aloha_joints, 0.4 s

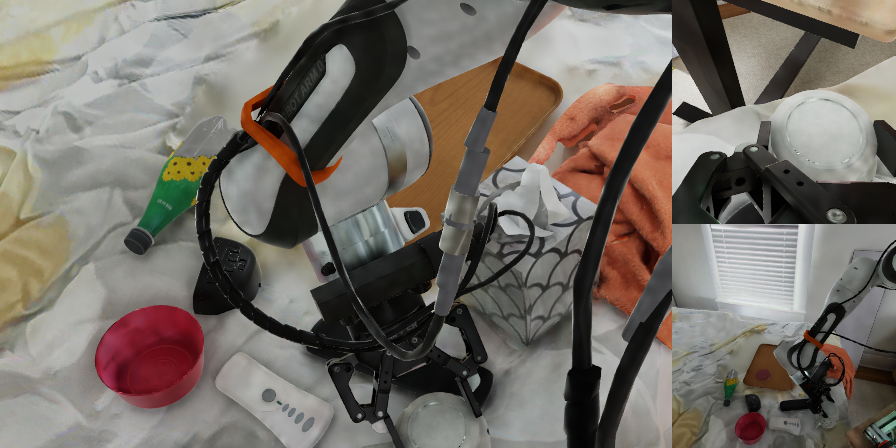R joints 18 50 28 -111 -10 108 24, 224 305 62, -65 -39 -65, -50 86 -1, 75. Camera -122 205 862, 57 23 -79, 13 -97 -18
[0.310, 0.881, 0.490, -1.941, -0.175, 1.877, 0.413, 0.85]

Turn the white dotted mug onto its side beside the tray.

[0.210, 0.602, 0.601, -2.033, -0.079, 1.747, 0.438, 0.40]
